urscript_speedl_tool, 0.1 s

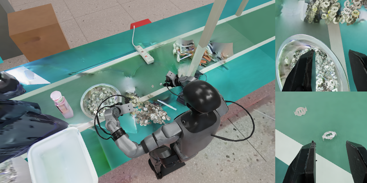R 201 1005 724, -65 66 38, 51 1 86, 33. L -90 872 453, 23 76 61, 26 55 -79, 36. Camera 1050, 0 84 54, 100 0 0

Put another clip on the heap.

speedl(in_tool([0.000, 0.000, 0.000, 0.00, 0.00, 0.00]), a=5) # right
rq_move(153) # right
speedl(in_tool([0.000, 0.000, 0.000, 0.00, 0.00, 0.00]), a=5) # left
rq_move(140) # left
